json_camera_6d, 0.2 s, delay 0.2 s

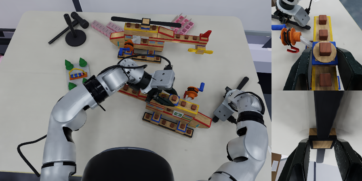R 380 31 738, 34 4 94, -74 -61 29, 31. L 114 27 568, 80 49 33, -35 85 -39, 31. Camera 700, 0 -42 -91
{"right": {"position": [0.380, 0.031, 0.738], "rotation": [-0.585, 0.791, 0.178, -0.736, -0.610, 0.293], "gripper": 0.031}, "left": {"position": [0.114, 0.027, 0.568], "rotation": [0.476, -0.196, -0.858, -0.355, 0.850, -0.391], "gripper": 0.031}}

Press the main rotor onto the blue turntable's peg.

{"right": {"position": [0.376, 0.017, 0.703], "rotation": [-0.586, 0.791, 0.177, -0.736, -0.611, 0.293], "gripper": 0.000}, "left": {"position": [0.112, 0.021, 0.557], "rotation": [0.470, -0.195, -0.861, -0.354, 0.852, -0.387], "gripper": 0.049}}
